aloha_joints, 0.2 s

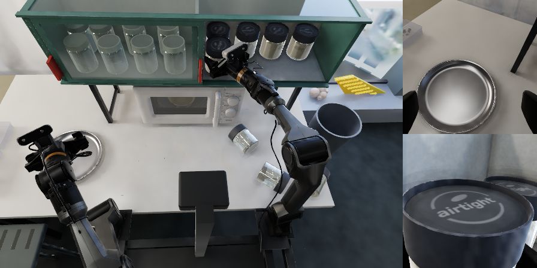R joints 12 98 -79 -67 -25 63, 495 -81 360, 80 60 -7, 60 -80 1, 84. L joints 38 31 -44 0 50 0, 165 406 290, 71 45 -55, 55 -84 1, 98. Camera -197 -5 918, 54 -3 -84, -1 -100 2
[0.660, 0.545, -0.764, 0.002, 0.876, -0.002, 0.99, 0.212, 1.717, -1.384, -1.172, -0.428, 1.096, 0.85]

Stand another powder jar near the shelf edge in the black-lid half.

[0.660, 0.545, -0.764, 0.002, 0.876, -0.002, 1.00, 0.215, 1.723, -1.379, -1.147, -0.402, 1.083, 0.99]
